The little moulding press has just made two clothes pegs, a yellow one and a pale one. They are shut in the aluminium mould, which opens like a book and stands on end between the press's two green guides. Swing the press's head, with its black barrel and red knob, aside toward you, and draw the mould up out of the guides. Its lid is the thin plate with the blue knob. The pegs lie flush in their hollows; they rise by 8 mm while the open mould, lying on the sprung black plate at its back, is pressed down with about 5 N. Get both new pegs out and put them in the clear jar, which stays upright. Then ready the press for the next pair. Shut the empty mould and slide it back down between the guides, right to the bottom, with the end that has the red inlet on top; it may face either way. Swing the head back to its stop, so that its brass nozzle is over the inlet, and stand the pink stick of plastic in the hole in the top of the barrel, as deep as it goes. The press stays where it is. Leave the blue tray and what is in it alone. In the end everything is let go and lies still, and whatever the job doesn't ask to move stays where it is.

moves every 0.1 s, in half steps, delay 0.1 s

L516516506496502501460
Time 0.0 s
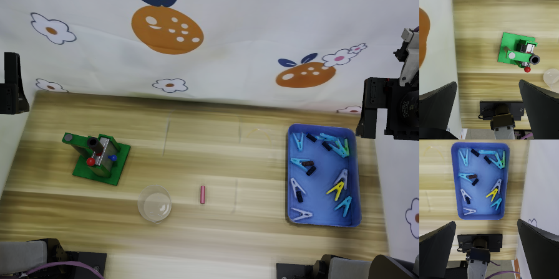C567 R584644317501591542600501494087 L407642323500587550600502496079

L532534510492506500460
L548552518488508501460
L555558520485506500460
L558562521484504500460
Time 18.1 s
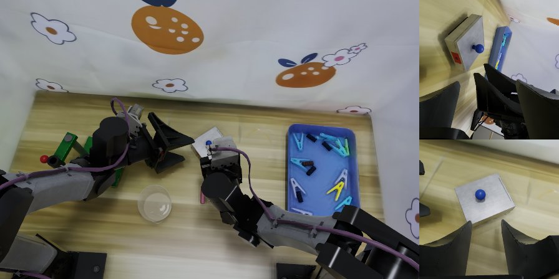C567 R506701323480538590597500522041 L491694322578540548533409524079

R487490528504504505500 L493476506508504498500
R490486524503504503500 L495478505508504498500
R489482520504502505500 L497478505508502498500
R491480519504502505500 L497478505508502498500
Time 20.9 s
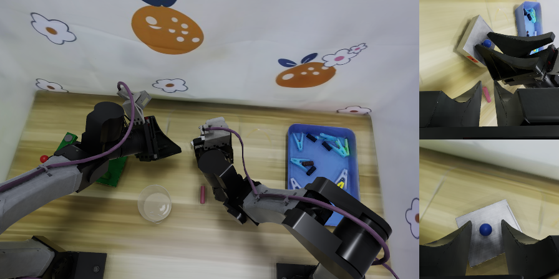C567 R501703336477536590597502524041 L484692321576549542563431466016

R501506498499500498460 L498504499540524532500
R501506498499500498460 L496504499540524532500
R503506497499500498482 L496502501542524532500
R503506497499500498485 L494502502542524530500
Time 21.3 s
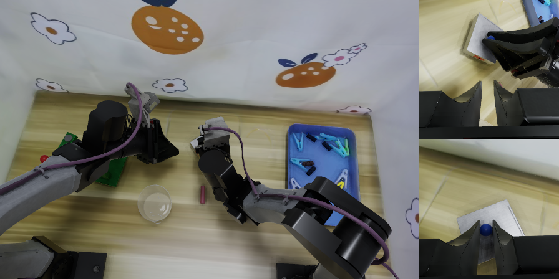C567 R501703336476536590597502525017 L483693321574552541567446449016

R506502498493500504485 L494502502540522531500
R506500498489500511485 L494504502540522532500
R509492502480500524490 L494502502540522532500
R511484501475500536490 L492502502540522532500
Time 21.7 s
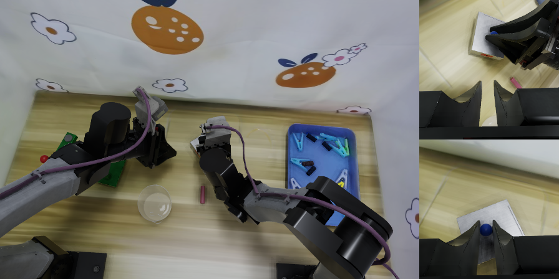C567 R501703336473539588596509526017 L481694320571556542565469431016

R511478503471500545490 L492502502540522531500
R511478503470502550490 L493502504538522531500
R513480503468504550490 L494502502533520528500
R513480503466504551490 L495502504527516524500
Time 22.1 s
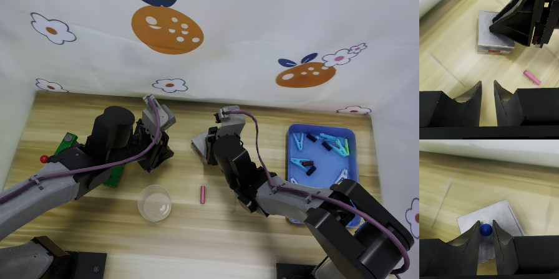C567 R503701337464545582592530523017 L480694320569558543560488421016

R514478505466504551490 L499500502519510516500
R514480505466504549490 L499502502513506511500
R516482504466502549490 L502502499508502506500
R516480504466502549490 L502502499504500505500
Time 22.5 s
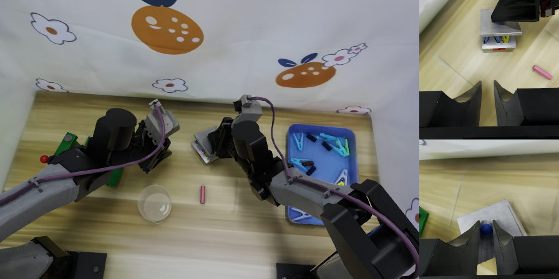C567 R505700339454549574582555515017 L479694321568558545557498418016

R516480504466502549490 L503504497
R516482504466504549490 L503504497
R516486506465504547490 L504502499
R516492506465502547490
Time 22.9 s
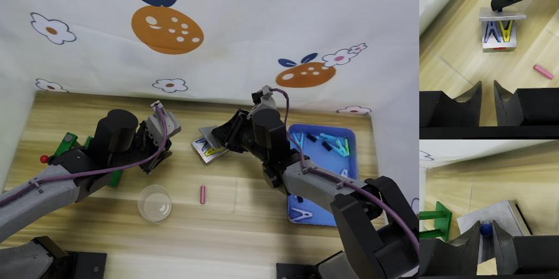C567 R509697341442547567566575504017 L479694321567559545557499418016

R516498506465500545490 L513508509500504500500
R514498505465500545490 L523514516501508498500
R514498505465500545490 L541530528501516496500
R514500505467500545490 L552540531499522496500
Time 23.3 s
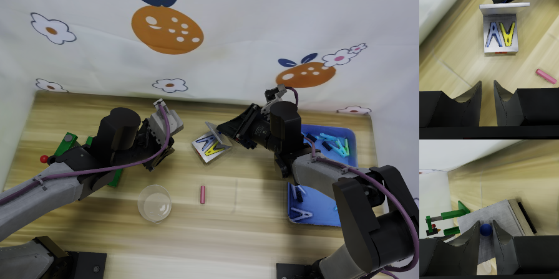C567 R512697343432543560546588490017 L482694324568557546555501417016

R509500502474500532490 L541534522497520497500
R506500498480498524490 L538528517497520497500
R504502499484498519490 L536522519498520494500
R504508499486500516490 L537524521498518494500
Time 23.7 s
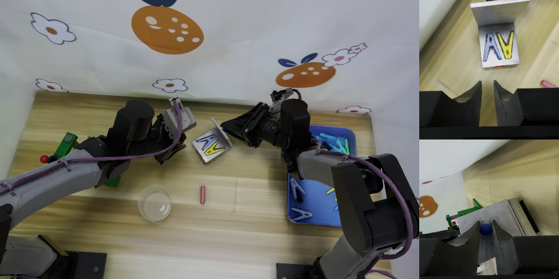C567 R514698345426538556532592479017 L490699329573556539546501411016

R502508499489500511490 L528526513496516495500
R499504498490500509490 L519520507497512497500
R499506496493500506490 L515518508497510497500
R499508496495500504490 L515516508499510496500
